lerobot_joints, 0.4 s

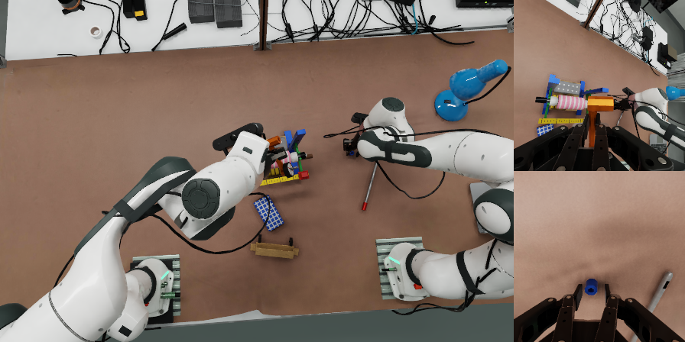R joints -3 25 20 -128 0 139 30, 452 -359 19, -25 6 -97, -23 -97 0, 40. L joints -39 -12 -12 -120 -2 141 -68, 388 18 454, 38 -41 -83, 17 -85 50, 14. Camera 237 72 1203, 14 -1 -99, -7 -100 0
{"right_j1.pos": -2.5, "right_j2.pos": 25.4, "right_j3.pos": 19.8, "right_j4.pos": -127.8, "right_j5.pos": -0.4, "right_j6.pos": 139.1, "right_j7.pos": 30.3, "right_grip.pos": 46, "left_j1.pos": -39.1, "left_j2.pos": -11.7, "left_j3.pos": -12.4, "left_j4.pos": -119.8, "left_j5.pos": -1.8, "left_j6.pos": 141.4, "left_j7.pos": -68.3, "left_grip.pos": 16}

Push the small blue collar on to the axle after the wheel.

{"right_j1.pos": -2.6, "right_j2.pos": 25.7, "right_j3.pos": 19.8, "right_j4.pos": -127.0, "right_j5.pos": -0.4, "right_j6.pos": 138.7, "right_j7.pos": 30.2, "right_grip.pos": 45, "left_j1.pos": -39.1, "left_j2.pos": -11.7, "left_j3.pos": -12.4, "left_j4.pos": -119.8, "left_j5.pos": -1.8, "left_j6.pos": 141.4, "left_j7.pos": -68.3, "left_grip.pos": 0}
